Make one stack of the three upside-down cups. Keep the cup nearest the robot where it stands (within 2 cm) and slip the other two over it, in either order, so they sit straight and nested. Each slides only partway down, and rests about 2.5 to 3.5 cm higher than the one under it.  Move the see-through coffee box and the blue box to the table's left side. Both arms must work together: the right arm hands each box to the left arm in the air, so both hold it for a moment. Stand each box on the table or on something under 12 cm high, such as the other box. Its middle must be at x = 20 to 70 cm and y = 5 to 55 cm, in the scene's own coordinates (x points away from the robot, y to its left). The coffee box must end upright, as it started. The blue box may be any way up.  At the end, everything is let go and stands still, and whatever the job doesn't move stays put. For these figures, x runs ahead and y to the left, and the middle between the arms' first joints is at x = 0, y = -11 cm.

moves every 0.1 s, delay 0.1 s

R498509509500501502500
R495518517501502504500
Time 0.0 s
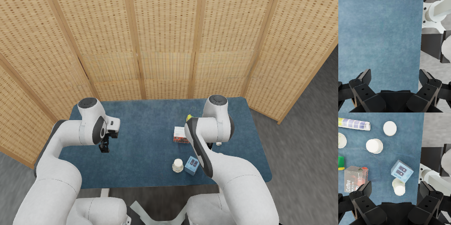C556 R550728355500600497505497400085e555641241 L426729352499600496502496400085e431641236

R491534532501504507500
R487548543500505511500
R484561552499506513500
R483569559498506514500
R482572563498506514500
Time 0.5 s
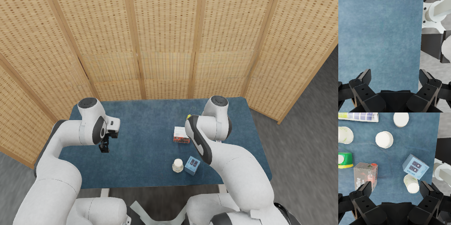C556 R546741369488599502499502400085e555637257 L426729352499600496502496400085e431641236

R481571566498506514500
R482569567498506514500
R483568567499505513500
R485563559499504510500
R486559550500504508500
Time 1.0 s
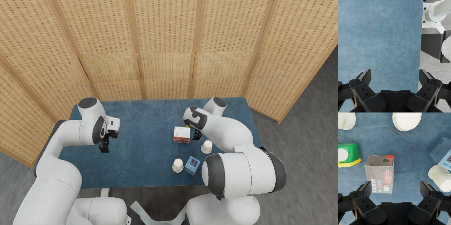C556 R539765390470595503491501400085e554636290 L426729352499600496502496400085e431641236

R487547534500503505500
R489537521
R491521511
R492510507
R494503505
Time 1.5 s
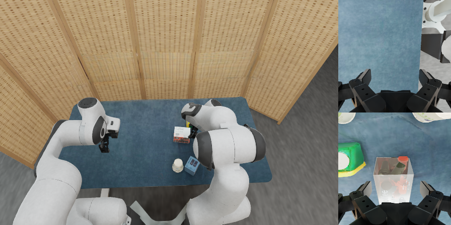C556 R537778397466594503489499401085e551641309 L426729352499600496502496400085e431641236

R496501504
R496501503
R496502502
R496502502
R496502502
R496502502
R496502502
R497502502
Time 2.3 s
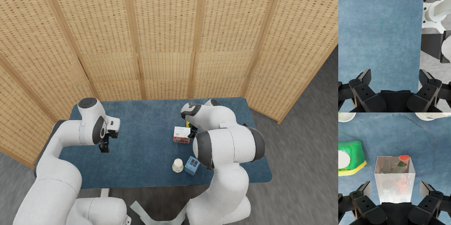C556 R536778398466594503488499401085e551641309 L426729352499600496502496400085e431641236

R498502501
R499503500
R500503500
R500503500
R501503500
R501503500
R501503500
R501503500
R501503500
R500503500
R500502500
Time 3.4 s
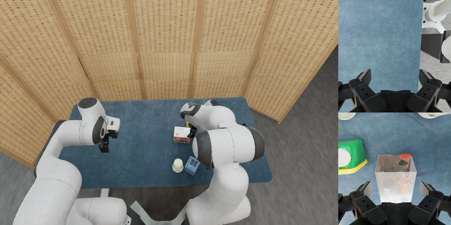C556 R536778398466594504488500401085e551641309 L426729352499600496502496400085e431641236

hold
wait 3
R498503501
R497506501
R497509501
R497510501500499499500
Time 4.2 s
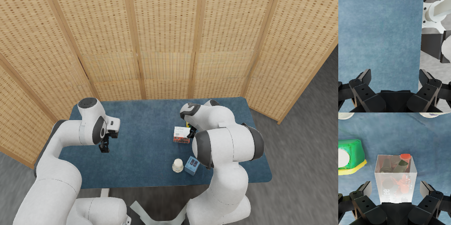C556 R535779398466594504488500401085e550642310 L426729352499600496502496400085e431641236

R497511501
R496510501
R497508502
R498505502
R499502502
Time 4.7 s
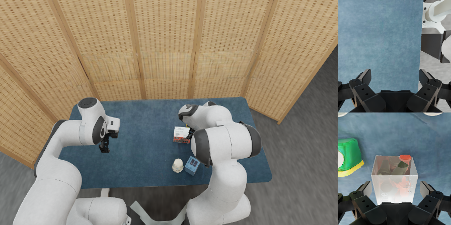C556 R534783398466594504489500401085e549643312 L426729352499600496502496400085e431641236

R500501502
R500500502
R500500502
R500500502
hold
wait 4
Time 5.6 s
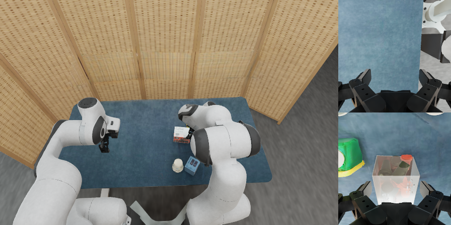C556 R534783398466594504489500401085e549643313 L426729352499600496502496400085e431641236

R498506500
R496510500
R495514500
R495514501
R496513501
R496511502
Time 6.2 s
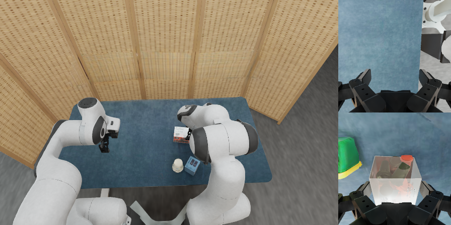C556 R532787398466594504489500401085e549645316 L426729352499600496502496400085e431641236

R497509502
R497509502
R497507501
R498505501
R499502501
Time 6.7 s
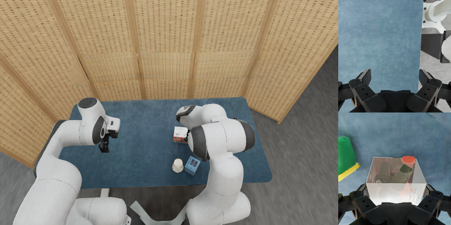C556 R531791399466594504489500401085e548647318 L426729352499600496502496400085e431641236

hold
hold
hold
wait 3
R500499500500500500460
R500499500500500500460
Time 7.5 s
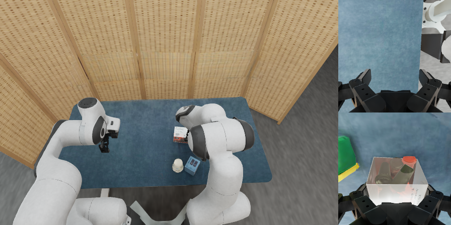C556 R531791399466594504489500401085e548647319 L426729352499600496502496400085e431641236

R500499500500500500460
R500500498499500500460
R501500499500500500460
R500500499500500500460
hold
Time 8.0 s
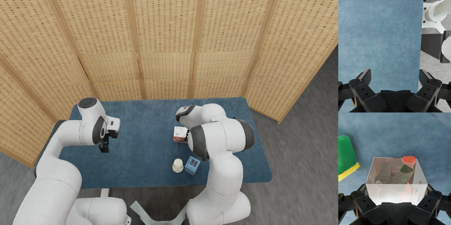C556 R531791399466594504489500401082e547646318 L426729352499600496502496400085e430640238

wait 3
R495492499 L507505509500500496500
R489484498 L514509518500501491500
R479471498 L526517533500501484500
R470458498 L535525545499503479500
R457449496499500500490 L542532557498503475500
R448444492 L546536564497504472500
R440450487498498500490 L548539569497504472500
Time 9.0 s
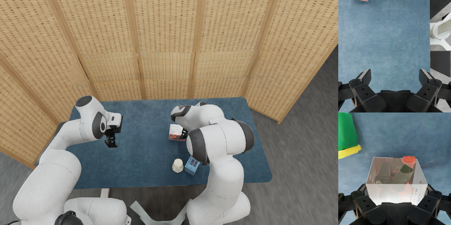C556 R521783400466594505489501401082e546645315 L437733363522598500500500400085e427637248

R437458485498497500490 L547540572497504472500
R439467484498497499490 L546540572497504473500
R443473485498497498490 L545539571498504473500
R452478488498498498490 L541538561499504478500
R461480492498499498490 L538536550499504482500
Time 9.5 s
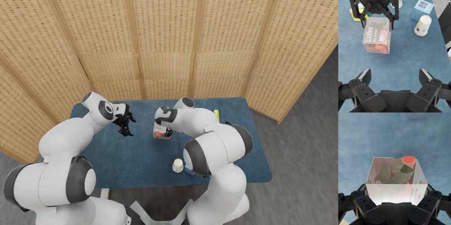C556 R493771396464593503493501400082e542641307 L457746388559581498497500400085e427635283

R474482495 L530529532499503489500
R484485497 L524522519499503493500
R494488498 L515511509499502496500
R500490498 L510504504500501497500
R503492498 L506500502
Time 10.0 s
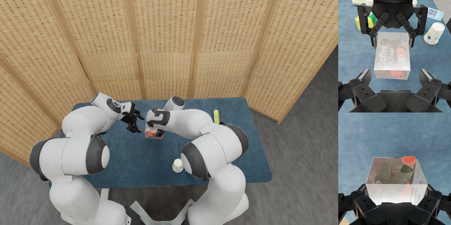C556 R485768395464593503493501400082e540641306 L464755395565576496495500400085e431639300

R504492497 L505499502
R504492497 L505500501
R504492497 L505500501
R504492497 L505500501
R504492497 L505500501
R503492497 L505500501
R503493498 L504500501
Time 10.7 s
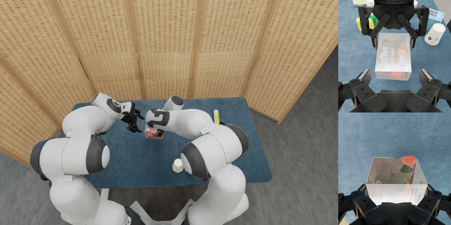C556 R485768395465594503493500400082e540641305 L464755396566575497495500400085e431639300

R503495499 L503501501
R503498499 L502502501
R502500499 L502502501
R502501499 L501502501
R501501499 L501502501
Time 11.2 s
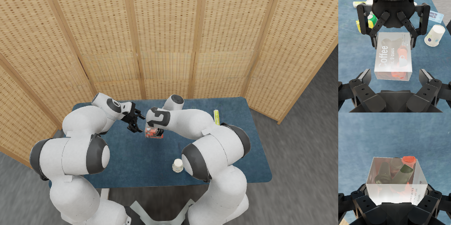C556 R485766395466594502493500400082e540640304 L465754396567574496494500400085e431639300

R501501499 L500502501
R501501499 L500502501
R501501499 L500502501
R501501499 L500502501
R501501499 L500502501
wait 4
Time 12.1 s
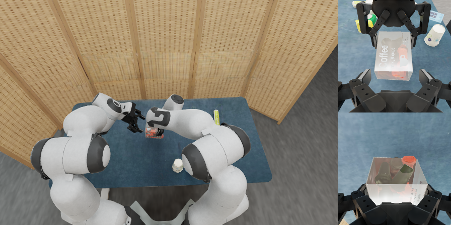C556 R485766395466594502493500400082e540640304 L465755396567574496494500400085e431639301

hold
L502502500
L504504500
L506507500
L507508500
L507510501
L506510501
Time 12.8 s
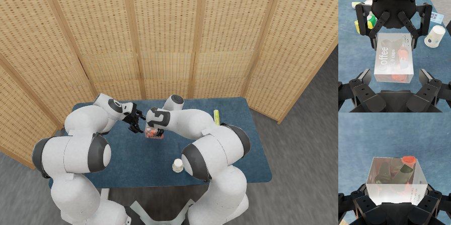C556 R485766395466594502493500400082e540640304 L467756395568574495494499400085e431640302

L503508502
L501506503
L499504504
L499502504
L499502503
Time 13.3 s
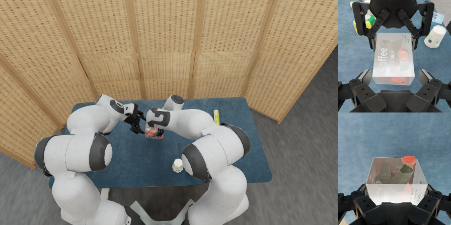C556 R485766394466594502493499400082e540640304 L468758395568574495494499400085e432640303

L499502502
L499502502
L499502501
L499502501
hold
hold
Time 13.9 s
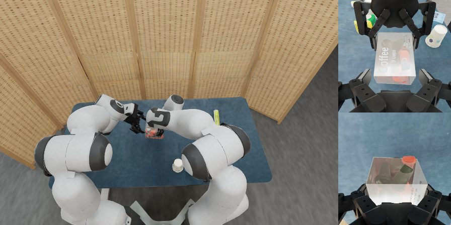C556 R485766394466594502493499400082e540640304 L468758396567574496494500400085e432640303

hold
hold
hold
hold
L505506499
L509510498
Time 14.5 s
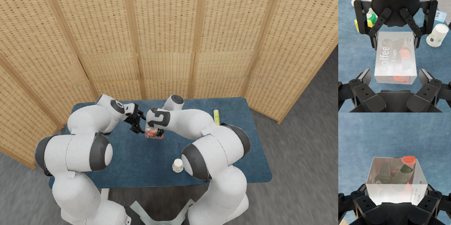C556 R485766395466594502493500400082e540640304 L468758396567574496494500400085e432640303

L509510498
L509512497
L508511497
L506509497
L506508497
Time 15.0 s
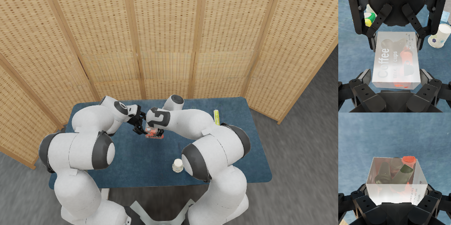C556 R485766395466594502493500400082e540640304 L472762396567574496494500400085e434641305

L504505498
L504505498
L504505498
L504506498
L503505498
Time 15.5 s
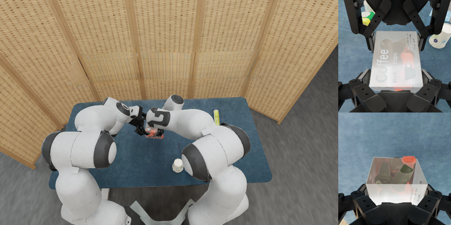C556 R485766395466594502493500400082e540640304 L474765396567574496494500400085e434642307

L502503498
L500501498
hold
hold
hold
hold
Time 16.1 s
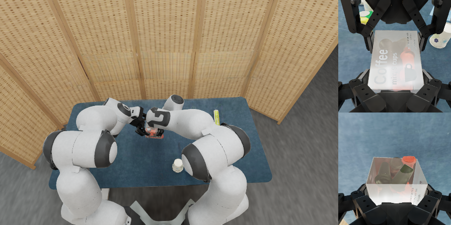C556 R485766395466594502493500400082e540640304 L475766396567574496494500400085e435642307

hold
L499499498
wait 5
L500498499501501500460
L500498499501501500460
L500498499500500500460
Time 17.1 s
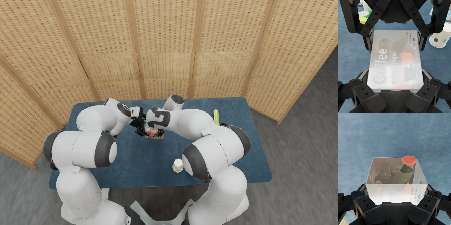C556 R486766395466594502493500400082e540640304 L474766396567575496494500400081e435642307

L500498499500500500460
L500498499500500500460
L500498499500500500460
hold
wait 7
R500501500500500500514
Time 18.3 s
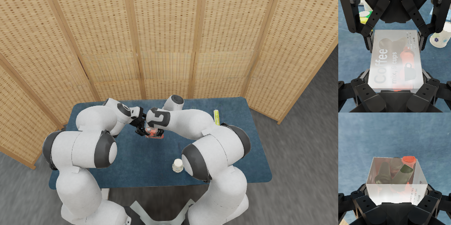C556 R486766395466594502493500400082e540640304 L474765396567575497494501400081e435642307

hold
hold
hold
hold
hold
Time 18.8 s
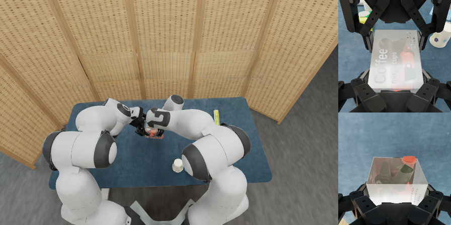C556 R485766395466594502493500400085e541640303 L474765396567575497494501400081e434642307

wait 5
R505489500
R510476500
R525464491500494500500 L488500500
R541455483499488500500 L474501501
R560471467499477500500 L451504504
R572491453500468500500 L430506507
R578511442500462499500 L415513513
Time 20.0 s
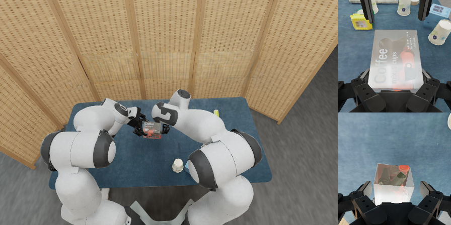C556 R498755390465594497512501401085e546637295 L466766395566575496495500400081e432643307

R577523437499459499500 L409521517
R573525437499458499500 L409528522
R571524439499458500500 L412534526
R569521441499459500500 L422541527499503500490
R569519441499459500500 L431545526498504500490
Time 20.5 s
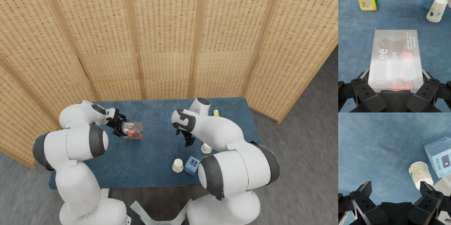C556 R527765369473594480560500420085e553635287 L433771398567574499497501400081e425647314

R559520446499464501500 L455546522498504501490
R550521451499469501500 L474545517499504501490
R529521463499479501500 L488539513499504501490
R513521475500488501500 L495533511500503500490
R504514487501494501500 L496525511
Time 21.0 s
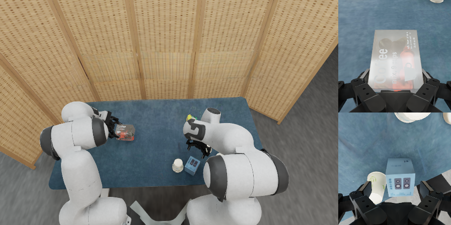C556 R543773355481594471583499445085e556634285 L423784400567574496495499400081e420655325

R502508494501496500500 L495521512
R502504498501497500500 L494515513
R501502500 L493512514
R501502499 L493510515
R501502499 L493509514
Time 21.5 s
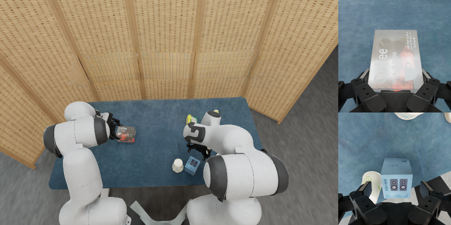C556 R544776353482594471585500447085e556634285 L423788400567574493493498400081e420657328

R501502499 L493509514
R501502499 L493509513
R501502499 L493510513
R501502498 L493510513
R501502498 L493510513
R501502498 L493510513
R501502499 L493510513
L494509512
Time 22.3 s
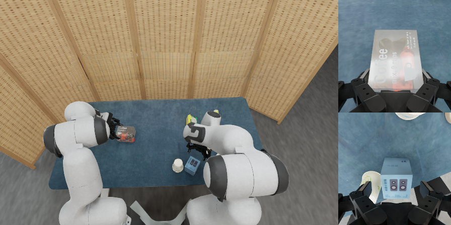C556 R544776352482594471585500448085e556634285 L423789401567574495493499400081e420658328

L496507508
L498504505
L500501503
hold
hold
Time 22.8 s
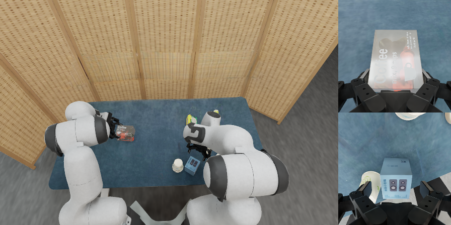C556 R544776352482594471586500448085e556634285 L422790403567574495494500400081e419660330

hold
R498511497 L501500501500500500514
R496521493 L500500500
R494533489 L495495501
R491541487 L490489501
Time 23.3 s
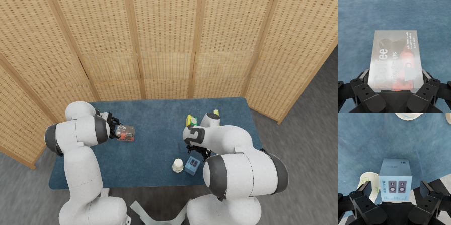C556 R544780351484595472586500450085e555635287 L422790404567574496494500400085e419660330

R490538489 L485483500
R490533492498501502500 L482479498
R492521497498502502500 L480471495
R493512501499502502500 L480467493
R493505504499503502500 L484470491497502501500
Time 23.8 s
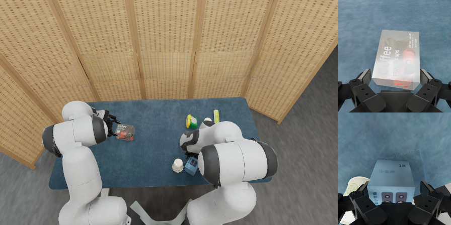C556 R543790346485594470587498451085e553636295 L416785407568573499495503400085e417659329

R493501505500503502500 L488471489497502502500
R493500506500503502500 L491475488496501502500
R493500505500503502500 L493477488495501502500
R493500505500503502500 L494480487495501502500
R493500505500503502500 L494482487495501502500
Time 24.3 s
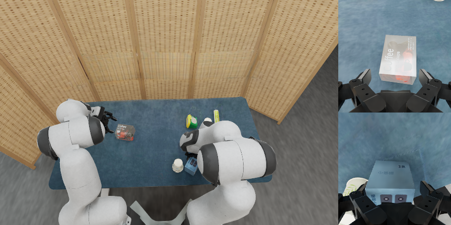C556 R543791346485594470587498451085e553636296 L413777407568573499495504400085e416656326

R493500505500503502500 L495486487495501501500
R493500505500503503500 L495486487495501501500
R494500504500502502500 L495486488496501502500
R496501503 L494486488496501502500
R497501502 L495486488495501502500
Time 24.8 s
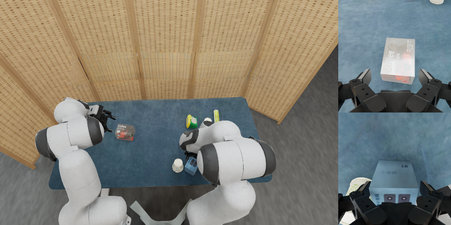C556 R542790347483594471586500449085e552636296 L412774407568573499495504400085e416655324

R498501502 L496488487495501502500
R498501502 L496491487495501502500
R498501502 L497493487495502502500
R498501502 L497494487495502502500
R498501502 L497494487495501501500
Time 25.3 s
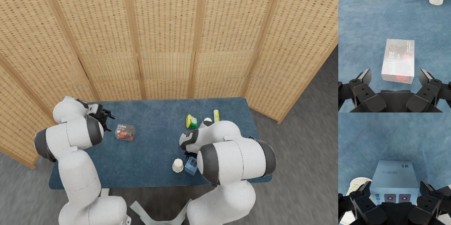C556 R542790347483594471586500449085e552636296 L412772407568574499494504400085e416654324

R498501502 L497494487496501501500
L497495488496501502500
L497495488496501502500
L497495488496501502500
L497495488496501502500
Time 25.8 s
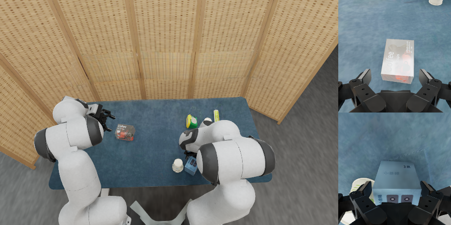C556 R541791348483594471586500449085e552637296 L411772407568573499494504400085e416654323

L497495488496501502500
L497495488496501502500
L498494489496501501500
L500495492
L501497494
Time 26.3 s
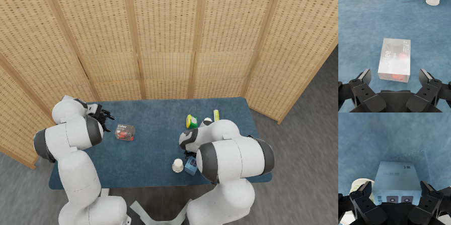C556 R542791348483594471586500449085e552637297 L410771405567574496494501400085e416654323

L502500496
L502501496
L502501496
L502501496
L502501496
L502501497
L502501497
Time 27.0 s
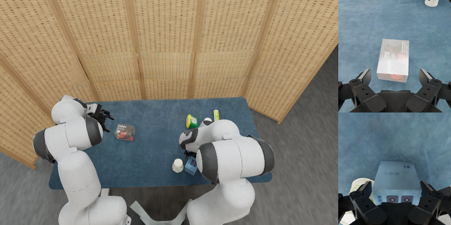C556 R541791348483594471586500449085e552637297 L410771405567574496493500400085e416654323

L502501498
L502501498
L502500498
L502500498
L502500499
L502500499
L502500499
L502500499
L502500499
L501500499
L501500498
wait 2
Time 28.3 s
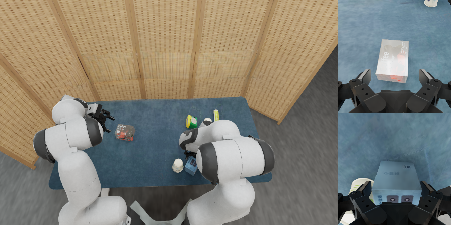C556 R541791348483594471586500449085e552637297 L411771404567574495493499400085e416653322

hold
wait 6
R501501499500500500460
R501501499500500500460
R501501499500500500460
R501501499500500500460
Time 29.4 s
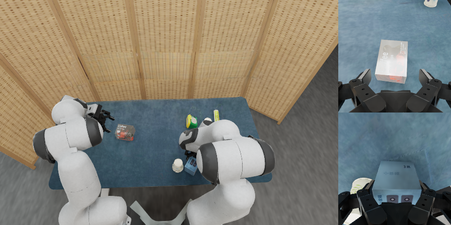C556 R541790348482594471586500449059e552637297 L411770404567574495493499400085e417653322

R501502498500500500460
R500502498499500500460
R500502499500500500460
R500502499
R500502499
R500502499
R500502499
R501490497 L506498496500498500500
R501478496 L512495492500497500500
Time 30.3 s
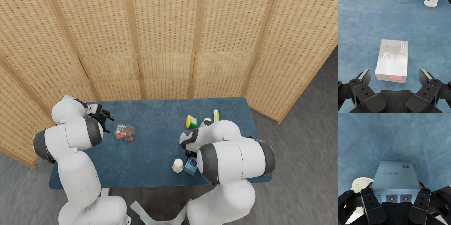C556 R541790348482594471586500449059e553636295 L411771404567574495493500400085e417653322

R501457493 L521491486500495499500
R502438492 L528486482500492499500
R504420491 L536480477501490498500
R505410490502501497490 L542477474502487497500
R490418499503507497490 L547474470502486496500
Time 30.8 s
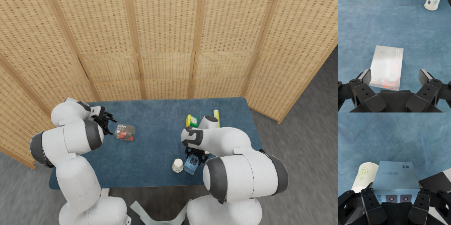C556 R539772345479592468586502450059e556634279 L419768397566575499500499400085e420647313

R475430510503512496490 L549473468502485496500
R457460524502516494490 L550472467501485496500
R442485535500519495490 L550472467501485496500
R431504542498521496490 L550472467502485496500
R427515548497523497490 L549473467502485497500
